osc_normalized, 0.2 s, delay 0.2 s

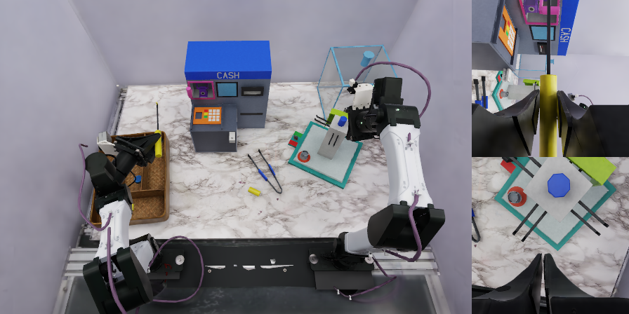R 330 -323 247, 55 11 -83, 21 -98 0, 2. L 308 273 269, 91 -42 -3, 4 1 100, 18. Camera -160 21 979, 49 1 -87, 0 -100 -1

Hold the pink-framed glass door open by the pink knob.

[0.037, 0.140, 0.006, 0.026, -0.065, 0.027, 0.87, 0.000, 0.000, 0.000, 0.000, 0.000, 0.000, 1.00]
